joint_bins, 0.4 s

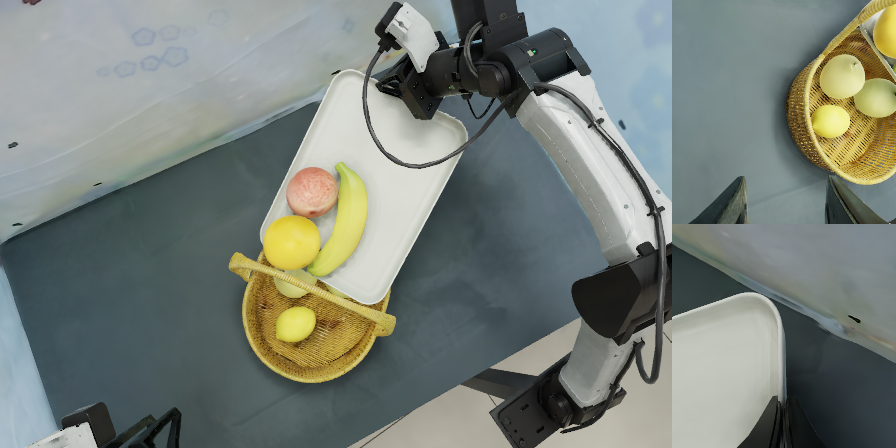R joints -9 120 118 -51 -29 -24, 537 -234 232, 58 40 -70, 46 -88 -12, 4. L joints 26 83 74 -65 42 27, 312 260 223, 48 -50 -72, -25 -86 44, 40. Camera 275 23 841, 20 -13 -97, -55 -84 0

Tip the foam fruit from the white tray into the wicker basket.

135 108 118 135 146 116 0 128 128 128 128 128 128 104
